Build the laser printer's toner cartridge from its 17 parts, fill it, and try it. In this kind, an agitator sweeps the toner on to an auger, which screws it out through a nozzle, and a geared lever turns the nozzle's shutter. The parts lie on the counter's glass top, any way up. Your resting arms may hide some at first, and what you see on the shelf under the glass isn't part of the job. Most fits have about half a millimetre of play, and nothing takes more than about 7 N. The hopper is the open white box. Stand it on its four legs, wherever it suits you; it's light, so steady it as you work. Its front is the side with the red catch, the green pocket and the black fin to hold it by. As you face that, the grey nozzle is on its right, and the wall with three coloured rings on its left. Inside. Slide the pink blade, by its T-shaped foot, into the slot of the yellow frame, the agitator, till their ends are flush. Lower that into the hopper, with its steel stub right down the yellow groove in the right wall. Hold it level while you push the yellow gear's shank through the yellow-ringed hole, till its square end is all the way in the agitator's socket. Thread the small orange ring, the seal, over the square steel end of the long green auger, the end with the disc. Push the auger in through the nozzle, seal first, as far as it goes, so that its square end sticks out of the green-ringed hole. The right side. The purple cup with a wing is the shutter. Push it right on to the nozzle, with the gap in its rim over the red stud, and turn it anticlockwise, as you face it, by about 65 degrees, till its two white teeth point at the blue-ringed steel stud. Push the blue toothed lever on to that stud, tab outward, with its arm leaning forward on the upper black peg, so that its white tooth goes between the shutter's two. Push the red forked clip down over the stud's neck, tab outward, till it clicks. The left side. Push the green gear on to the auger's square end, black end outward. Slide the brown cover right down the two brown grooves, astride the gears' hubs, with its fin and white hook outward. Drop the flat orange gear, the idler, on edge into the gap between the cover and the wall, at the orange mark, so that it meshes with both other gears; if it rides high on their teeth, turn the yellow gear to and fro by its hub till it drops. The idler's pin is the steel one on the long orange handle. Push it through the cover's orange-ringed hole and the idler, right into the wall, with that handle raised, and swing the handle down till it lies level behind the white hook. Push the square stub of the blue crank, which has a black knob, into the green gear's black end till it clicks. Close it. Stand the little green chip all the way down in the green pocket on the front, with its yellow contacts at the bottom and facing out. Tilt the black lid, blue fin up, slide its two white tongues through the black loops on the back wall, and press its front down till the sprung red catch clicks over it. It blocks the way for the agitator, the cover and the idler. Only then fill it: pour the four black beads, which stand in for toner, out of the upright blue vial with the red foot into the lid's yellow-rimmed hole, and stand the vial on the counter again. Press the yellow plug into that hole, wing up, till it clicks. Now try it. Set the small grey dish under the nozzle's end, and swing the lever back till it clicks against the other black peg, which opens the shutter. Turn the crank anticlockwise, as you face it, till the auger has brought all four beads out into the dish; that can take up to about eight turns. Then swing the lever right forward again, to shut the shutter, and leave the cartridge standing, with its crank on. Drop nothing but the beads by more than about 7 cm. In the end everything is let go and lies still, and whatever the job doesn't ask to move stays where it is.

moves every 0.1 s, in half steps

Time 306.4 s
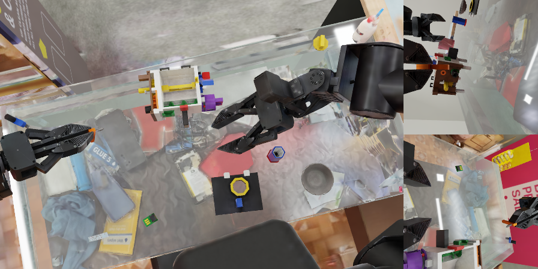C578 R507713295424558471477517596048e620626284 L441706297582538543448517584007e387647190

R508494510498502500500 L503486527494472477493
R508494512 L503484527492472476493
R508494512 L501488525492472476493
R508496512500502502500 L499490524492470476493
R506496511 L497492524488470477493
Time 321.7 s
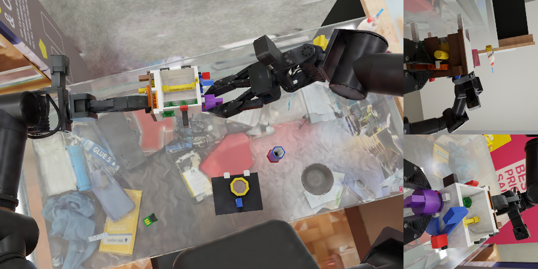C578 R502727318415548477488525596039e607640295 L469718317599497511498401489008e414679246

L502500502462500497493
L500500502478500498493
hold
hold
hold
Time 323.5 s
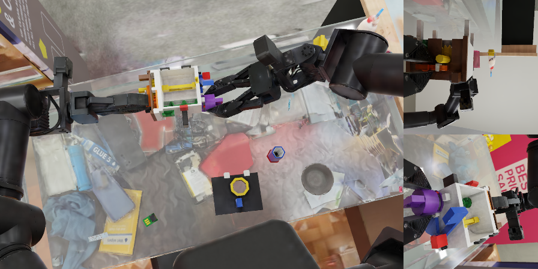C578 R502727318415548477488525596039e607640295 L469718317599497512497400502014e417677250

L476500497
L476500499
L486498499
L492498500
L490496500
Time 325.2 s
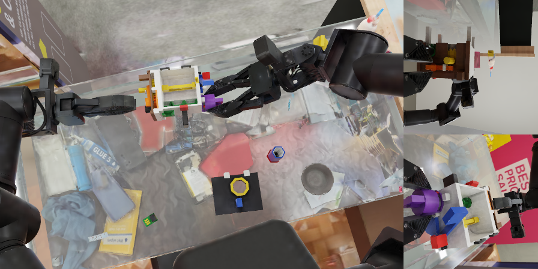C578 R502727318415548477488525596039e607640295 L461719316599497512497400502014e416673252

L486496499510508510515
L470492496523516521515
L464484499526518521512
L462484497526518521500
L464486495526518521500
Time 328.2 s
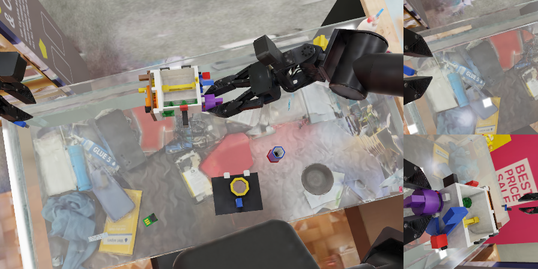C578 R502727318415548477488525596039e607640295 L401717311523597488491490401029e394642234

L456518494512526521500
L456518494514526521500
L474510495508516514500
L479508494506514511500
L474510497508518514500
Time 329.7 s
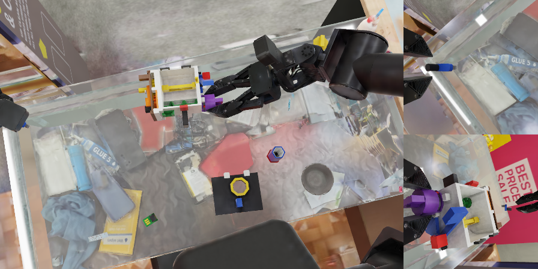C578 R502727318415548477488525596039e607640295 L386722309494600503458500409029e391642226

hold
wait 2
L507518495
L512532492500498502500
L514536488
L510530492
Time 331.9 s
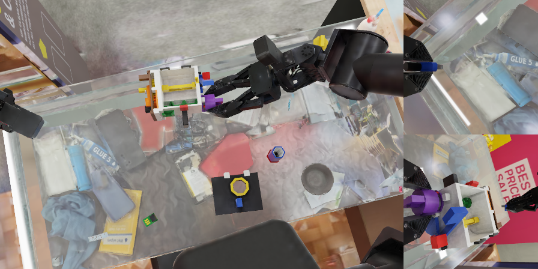C578 R502727318415548477488525596039e607640295 L388734308493600503459500409014e391645226

L500500498500500500486
L500500500500500500486
L500500500500500500486
L498500500
L498500500
L500500500
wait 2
L502472498
L504444499500498498490
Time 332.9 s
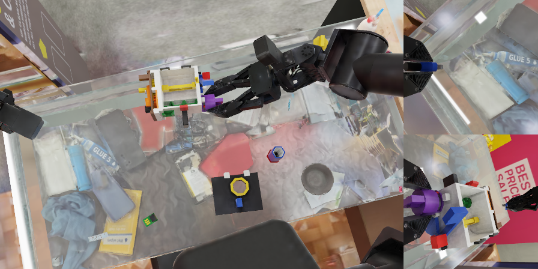C578 R502727318415548477488525596039e607640295 L389731307494600502459499409014e390644225

L531450506499492484490
L559472509497486473490
L570494507496486469490
L572504506494486466490
L538506503495492483490
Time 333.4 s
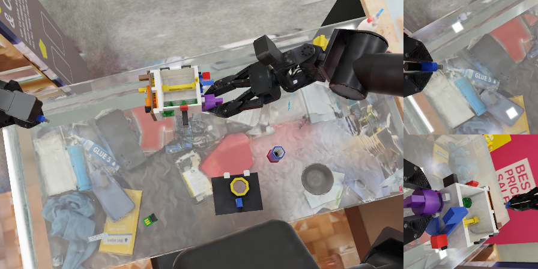C578 R502727318415548477488525596039e607640295 L404726309518598500470505405014e391644226

L540506504497492483490
L562502504495488471490
L571506503494486466490e503530505
L570508505494486468490e504532503
L543508498496492481490
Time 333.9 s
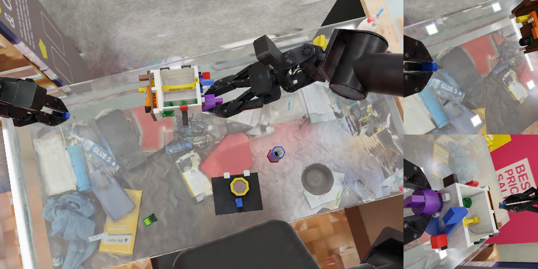C578 R502727318415548477488525596039e607640295 L419726310541591499482508402014e392649228

L543508500496492481490
L564502506495488471490
L542506502496492481490
L540508502496492481490
L560502505495486471490
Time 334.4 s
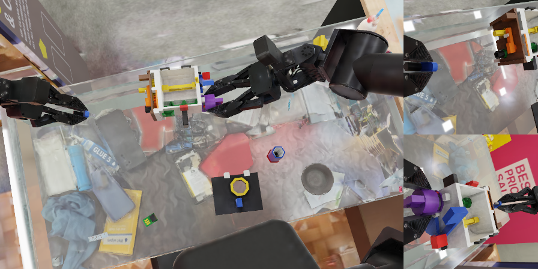C578 R502727318415548477488525596039e607640295 L432727312559581501492507401014e392652229

L543508500497492481490
L543508498497494483490
L562502506495488473490
L545504500496492481490
L539508497495494483490e505526497
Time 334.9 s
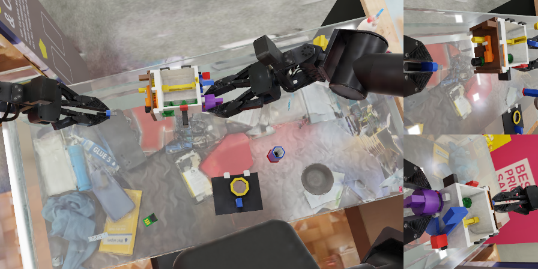C578 R502727318415548477488525596039e607640295 L443728312573568504501505400014e393657229

L546502505496492479490e505530497
L547506501496492479490
L527506499498494487490
L521504498498496489490
L524500501498496489490
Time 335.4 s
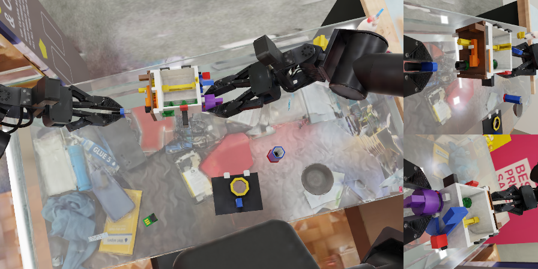C578 R502727318415548477488525596039e607640295 L452728313581558508508502400014e394661228

L522502502498496489490
L520500502500498492490
L516502501499498494490
L516498501500496492490
L516498501500496492490
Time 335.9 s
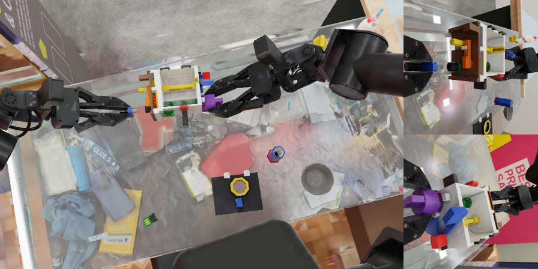C578 R502727318415548477488525596039e607640295 L456728313585552510511500401014e395663228

L515500499499498494490
L510500500
L508498501
L504498501
hold
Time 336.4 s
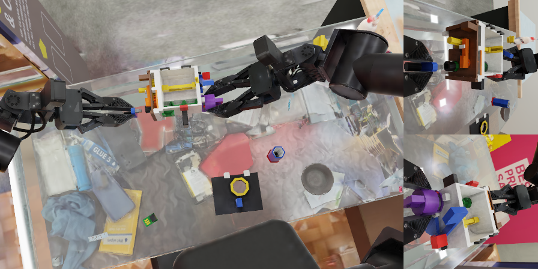C578 R502727318415548477488525596039e607640295 L458729313586550510512500401014e395664228

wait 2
L507498503496500497490
L511498504494500499490
L514500503494500501490
L510496500
L506496501504500501490
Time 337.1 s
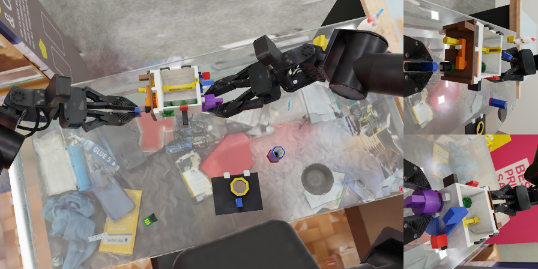C578 R502727318415548477488525596039e607640295 L460728314586550509512497401014e396664229

L500498500508500500490
L498502500506500501490
L498504500
hold
L500500500494500499490
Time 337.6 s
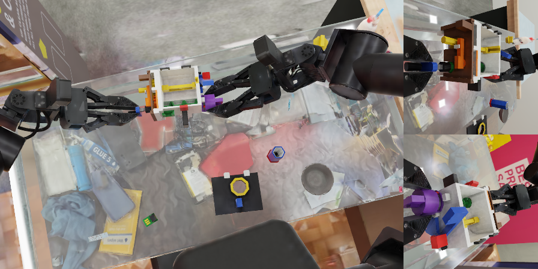C578 R502727318415548477488525596039e607640295 L461728314586550510512499401014e395664229

L500500500490500498490
L502498500488500498490
L502498500490500500490
L502498500492502500490
hold
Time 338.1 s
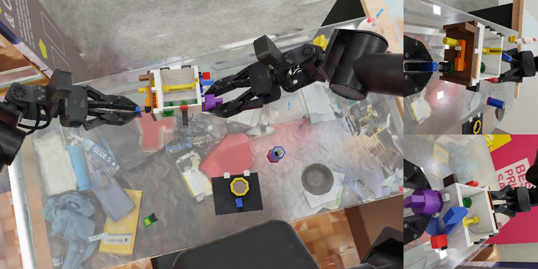C578 R502727318415548477488525596039e607640295 L461728314586550506512491401014e396664231

L502500498502500500490
L502500498506500499490
L504502501510500500490
L502504500506500501490
hold
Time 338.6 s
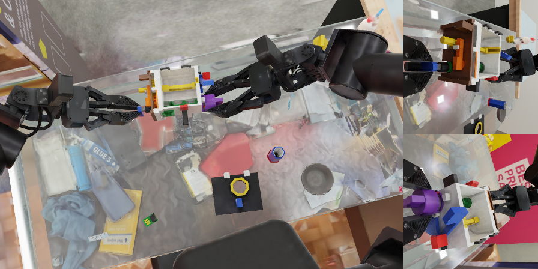C578 R502727318415548477488525596039e607640295 L462728314586550508512496401014e396664230

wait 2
L504500501
L510500502
L512500502
L512500500
L514500501
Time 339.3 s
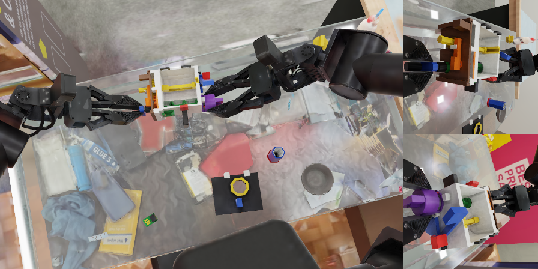C578 R502727318415548477488525596039e607640295 L463728314586550508512496401014e396664230

L514500501
L510500500
L506500501
L506500501
L506500501
L506500501
L506500499
L506502499
L504500499
L504500499
L504500499
L504500499
L504500499
L504500499
L504500499502500500514
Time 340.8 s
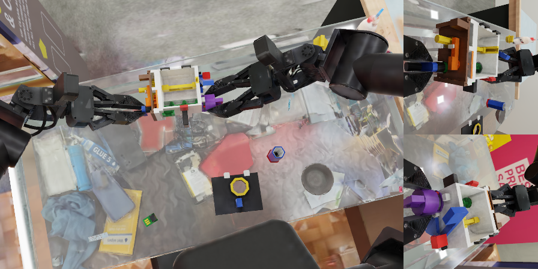C578 R502728318415548477488525596039e607640295 L464728314586550509512496401015e396664230

L504500499502500500509
L504500499500500500507
hold
hold
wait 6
L478486498500500500508
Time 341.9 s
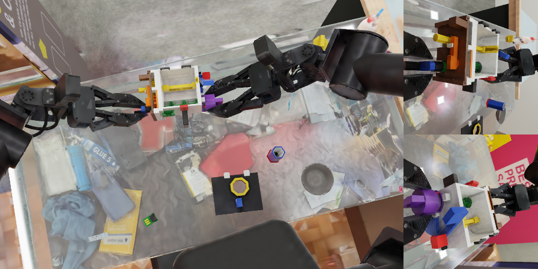C578 R502728318415548477488525596039e607640295 L464728314586550508512496401023e395663229

L454470493500500500508
L461442478498496510506
L483422460496492520500
L503416443495490526500
L506428436494488531500
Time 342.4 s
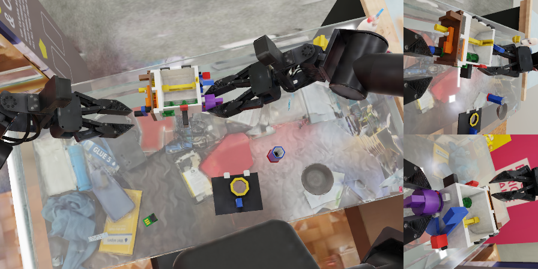C578 R502728318415548477488525596039e607640295 L460715304577563510520492402029e389652218

L511452431494490531500
L511470433494492529500
L508486459497496518500
L510488459499494518500
L509498441493488527500
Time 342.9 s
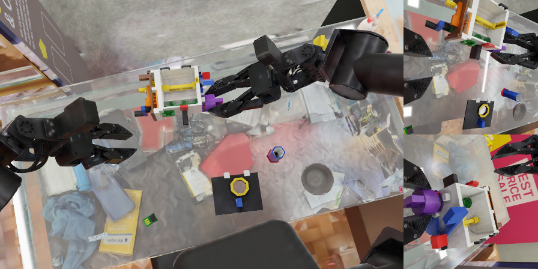C578 R502728318415548477488525596039e607640295 L462711289559580511531491405029e387645209

L510492457497496518500
L509490461498496520500e500498508
L507498442493490527500e504496523
L516496456495498517500
L514496460495496517500
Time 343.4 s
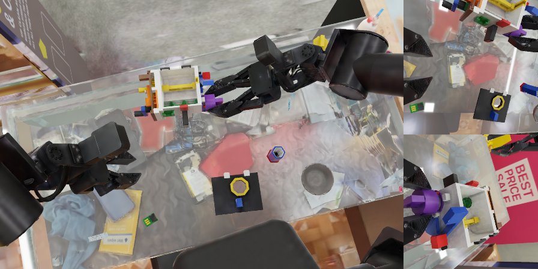C578 R502728318415548477488525596039e607640295 L464711276542590510539491408029e387643212

L510498445493490527500
L511494463499498518500
L512496468499498518500
L510506445493490527500
L510502459494496521500e520452555
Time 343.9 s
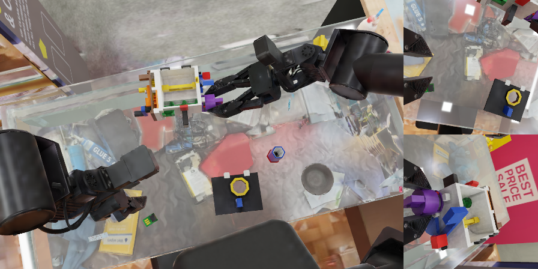C578 R502727318415548477488525596039e607640295 L467712264525597507546494412029e390639225

L504516458494494523500e523444549
L504530460496492524500
L502534458492494521500
L502532466493496515500
L502532478496498511500
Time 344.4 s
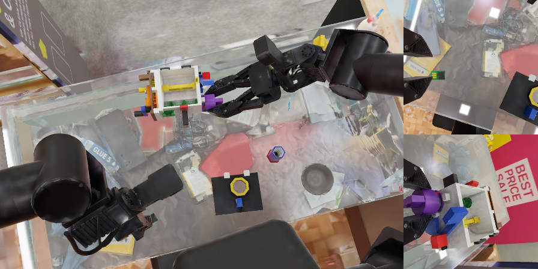C578 R502727318415548477488525596039e607640295 L468719255508600503552498415029e395631235

L504528480497498507500
L505522485497498506500
L503520486
L502516488497500504500
L502514490e510496514
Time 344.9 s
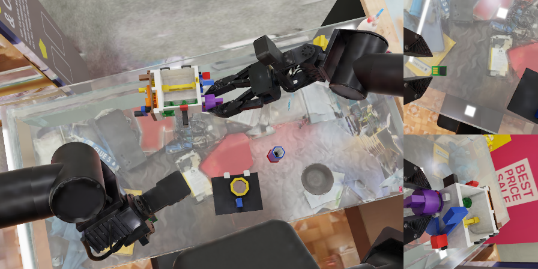C578 R502727318415548477488525596039e607640295 L468724252503600501554499416029e398632239

L504512491499500504500
L501510492
L501512492499498504500
L503508496
L503504494
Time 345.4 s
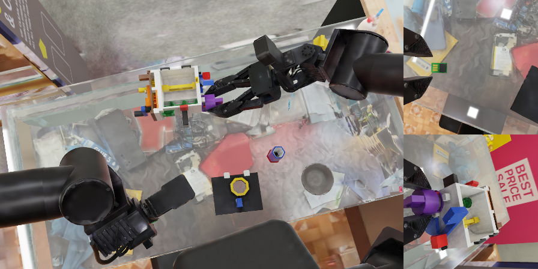C578 R502727318415548477488525596039e607640295 L468726250500600501555501416029e399631242

hold
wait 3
L507516503
L513528509
L513528507498500500500
L509524504
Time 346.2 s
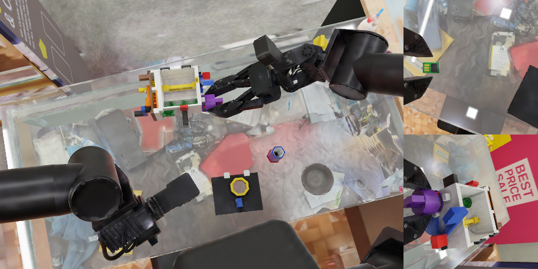C578 R502727318415548477488525596039e607640295 L470731252500600501555501416029e401634245

L508522501
L506520499
L506516501
L504508501
L502508500
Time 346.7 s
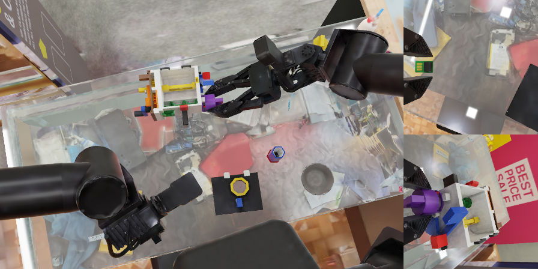C578 R502727318415548477488525596039e607640295 L472734252500600501554500416029e402637247

L500512500
L500516498
L502512498
L502506498
hold
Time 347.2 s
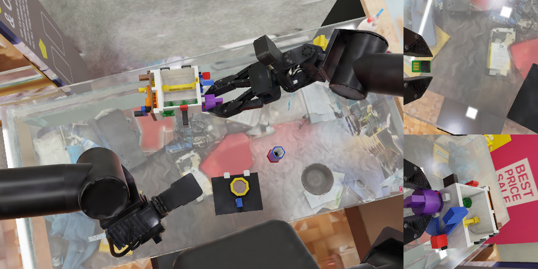C578 R502727318415548477488525596039e607640295 L472737252500600501554500416029e402638247

hold
hold
L500500500498500500470
L500500500498500500470
L500500502500500500479
L498500502500500500485
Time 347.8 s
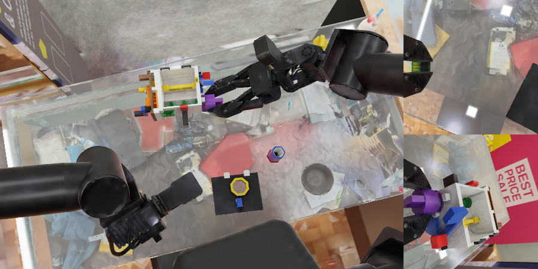C578 R502727318415548477488525596039e607640295 L472737252501600500555499416015e402638247

L498500502500500500485
L498502502500500500485
L498502502
L498500502
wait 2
L499472504502498500490
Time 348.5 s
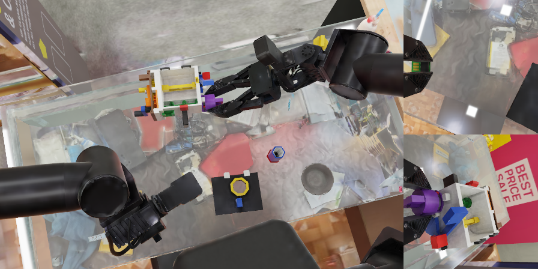C578 R502727318415548477488525596039e607640295 L472736251501600499555499416015e402638246

L499442506504498499490
L503444529520492494490
L503460547531486488490
L506476544531482486490
L506482542531480486490
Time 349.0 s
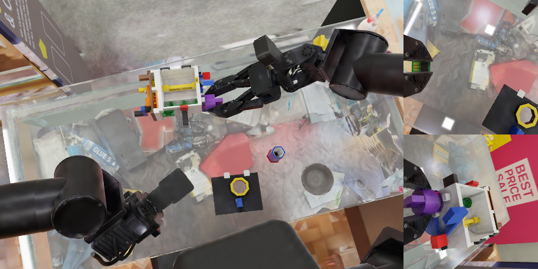C578 R502727318415548477488525596039e607640295 L473726260508598520564510424015e395635236

L507486536529482485490
L506486534529482485490
L506486534529482485490
L508486534527482485490
L506488532527482485490
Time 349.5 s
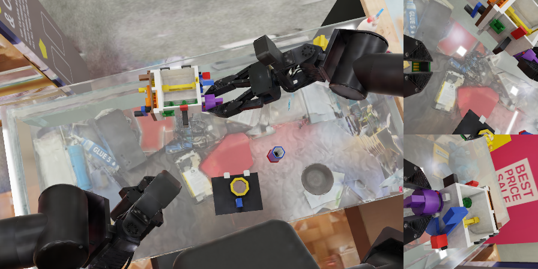C578 R502727318415548477488525596039e607640295 L475722272515586549577521440015e389642222

L506490532527482485490e487544449
L507492528527482485490
L507494528525482484490
L508496524523482484490
L507494528525482484490
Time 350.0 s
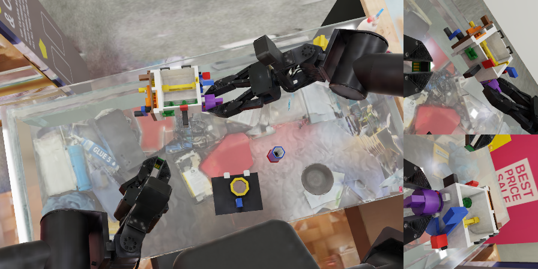C578 R502727318415548477488525596039e607640295 L476717283516565574588524460015e388652214

L509496526525482484490
L507500526525482484490
L511502527525484484490
L509502526525482484490
L511500529525482484490
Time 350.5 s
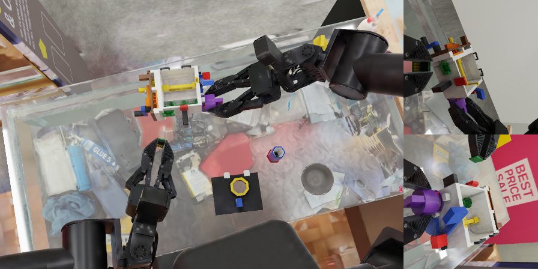C578 R502727318415548477488525596039e607640295 L477713293509540591596519482015e391664216

L512500531525484486490
L512498533525484486490
L512494535527484485490e536570513
L511500518516492491490e524550492
L506506513510490492490
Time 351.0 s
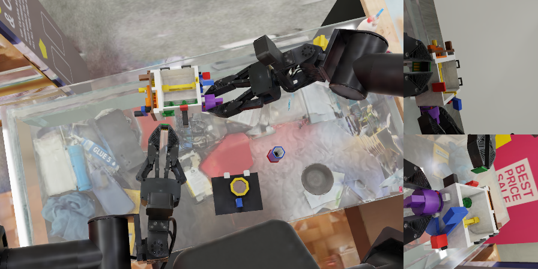C578 R502727318415548477488525596039e607640295 L479711301500519598599511498015e398677221

L504496523516488491490
L508494524518490489490
L504498513509494494490e517536483
L502500511507496495490e515536472
L498500510509492496490
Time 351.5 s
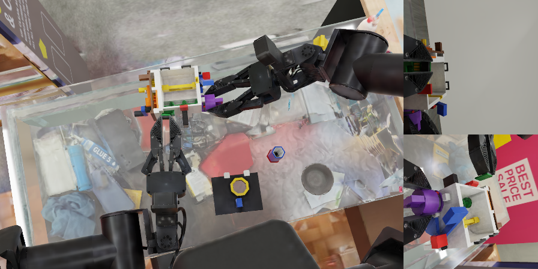C578 R502727318415548477488525596039e607640295 L480709306494507600600505506015e404686220

L502502511509492496490
L504496511509494494490
L502496513509494494490e521532477
L502496513509494496490e524536472
L499506504503496496490
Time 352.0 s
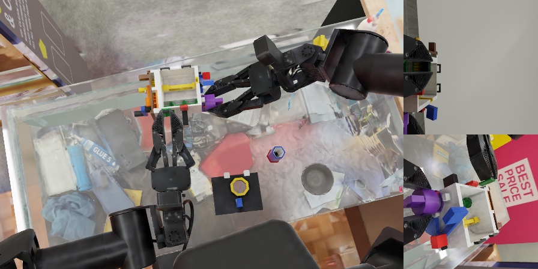C578 R502727318415548477488525596039e607640295 L480708309489499599599501511015e408692218

L502504500
hold
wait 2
L501506504
L501514506498498500490
L501516506
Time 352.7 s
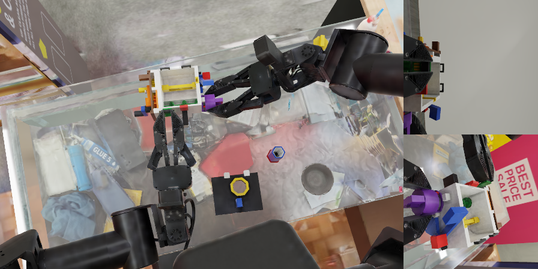C578 R502727318415548477488525596039e607640295 L481710309488499599599500512015e410694217

L499510504e511518474
L498508502e509520465
L497510495
L499508496
L498502500
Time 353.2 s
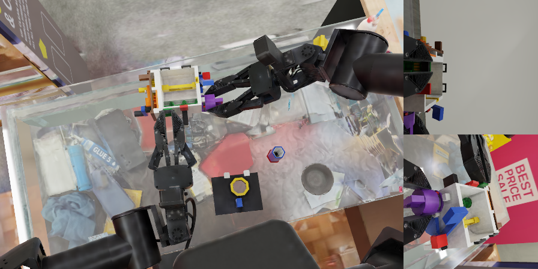C578 R502727318415548477488525596039e607640295 L481712310488500599599500512015e411697213

Le506510479
Le507512475
L496506497
L500504500
hold
